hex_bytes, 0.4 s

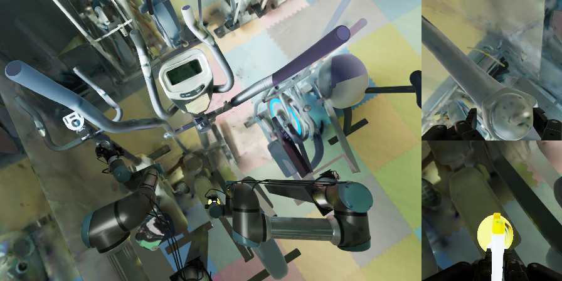R 25 1590 -184, 0 100 0, 100 0 -1, 16. L -612 1214 198, -59 56 58, -74 -67 -11, 73. Camera 2074, 0 98 19, 100 0 0

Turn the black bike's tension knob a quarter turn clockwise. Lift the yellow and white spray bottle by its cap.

80A8027BB800800800FF97FF8887E37FB7FA85F2CF
